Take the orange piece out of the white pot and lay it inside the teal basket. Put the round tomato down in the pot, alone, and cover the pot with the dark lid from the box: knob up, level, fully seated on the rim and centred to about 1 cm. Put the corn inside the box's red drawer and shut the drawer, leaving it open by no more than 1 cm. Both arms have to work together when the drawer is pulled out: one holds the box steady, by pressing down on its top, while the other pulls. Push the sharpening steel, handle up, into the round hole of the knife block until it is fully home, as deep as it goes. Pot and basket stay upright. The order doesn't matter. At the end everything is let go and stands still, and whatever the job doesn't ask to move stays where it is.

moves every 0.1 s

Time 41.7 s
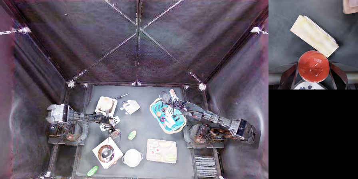C563 R554765349451582530448500414045 L460810327502600509586494551049

L506490504
L513481507
L526465512
L535454517
L536453506
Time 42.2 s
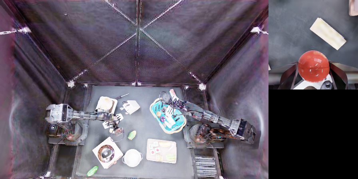C563 R554765349451582530448500414045 L468799330501600509586495550049

L534457493
L529467477
L524477467
L521483463
L515489475
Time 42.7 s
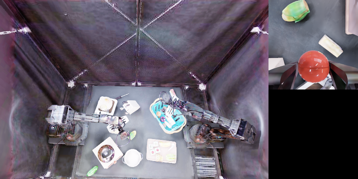C563 R554765349451582530448500414045 L477787319502600510586494550049

L515491475
L516490471
L519488463
L515491472
L515494473
